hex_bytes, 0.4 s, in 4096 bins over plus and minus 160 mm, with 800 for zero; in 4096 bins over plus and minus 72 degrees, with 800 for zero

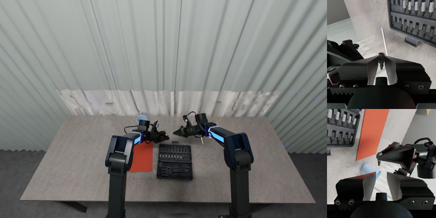R 76 812 521, -88 47 12, -48 -82 -32, 21. L 25 847 506, 84 51 20, -54 82 18, 11. Camera 1016, 0 74 67, 100 0 0

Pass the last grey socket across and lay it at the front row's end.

80E7FC814801803802BB67F87F080D8067FD809FFF
